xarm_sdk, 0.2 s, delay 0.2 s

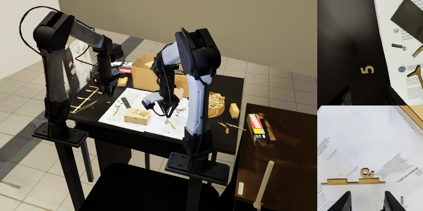R 219 -96 52, 0 -1 -100, 72 70 0, 31. L 278 205 51, -1 0 -100, -24 -97 0, 34. Camera -636 -347 712, 78 26 -57, 32 -95 0
right.set_servo_cartesian([219.0, -96.0, 52.5, -180.0, 0.4, 134.2])
right.set_gripper_position(267)
left.set_servo_cartesian([278.3, 205.4, 51.0, 180.0, 0.8, -13.7])
left.set_gripper_position(293)

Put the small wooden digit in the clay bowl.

right.set_servo_cartesian([217.7, -94.6, 37.8, -180.1, 0.5, 134.2])
right.set_gripper_position(265)
left.set_servo_cartesian([278.3, 205.4, 51.0, 179.8, 0.8, -13.7])
left.set_gripper_position(281)
